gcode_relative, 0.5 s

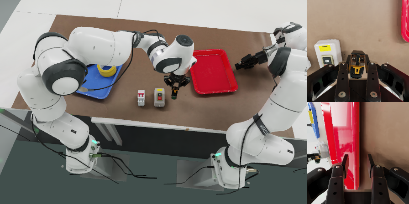R 548 -467 45, -17 83 -54, 10 -53 -84, 35. L 312 -76 108, -2 -2 -100, 2 -100 2, 32. Camera -235 9 988, 45 3 -89, 10 -100 2

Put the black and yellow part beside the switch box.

T1 G91 G1 X-0.1 Y0.4 Z-0.2 A-0.2 B-0.2 C0.0 S35.6
T2 G91 G1 X-1.7 Y-4.1 Z-44.1 A-0.2 B0.0 C0.5 S0.0
